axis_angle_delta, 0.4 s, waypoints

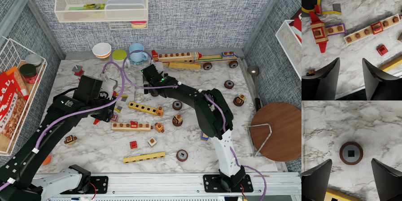R 466 -8 60, 71 4 -70, 4 -100 -1, 74. L 247 194 192, 52 -24 -82, -42 -91 0, 40. Camera -117 3 859, 54 1 -84, -1 -100 -2

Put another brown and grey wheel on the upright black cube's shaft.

right position: 1.0 0.2 -3.8; rotation: -0.71 0.68 -0.18 0.2; gripper: 7.4
left position: 0.0 0.0 -0.1; rotation: 0.70 0.68 0.24 0.2
